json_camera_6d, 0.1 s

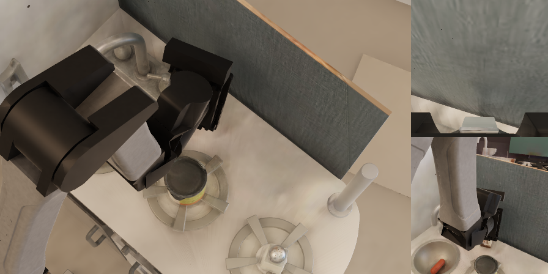R 2 -73 1075, 36 -59 73, 91 39 -13, 35. Camera 1054, 0 -32 -95
{"arm": {"position": [0.002, -0.073, 1.075], "rotation": [0.202, -0.711, -0.674, 0.913, 0.386, -0.134], "gripper": 0.035}}

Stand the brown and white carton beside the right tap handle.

{"arm": {"position": [0.001, -0.077, 1.074], "rotation": [0.201, -0.705, -0.680, 0.913, 0.387, -0.131], "gripper": 0.028}}
